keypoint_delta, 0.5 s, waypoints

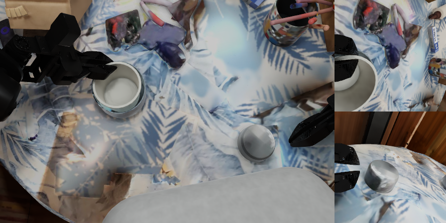R 310 838 114, -75 45 -49, 5 77 64, 11. L -137 811 297, 65 72 22, 41 -10 -91, 6. Camera 894, 0 98 22, 100 0 0

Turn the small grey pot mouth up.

R500500500500503503500497497 L500500500503500491494502509
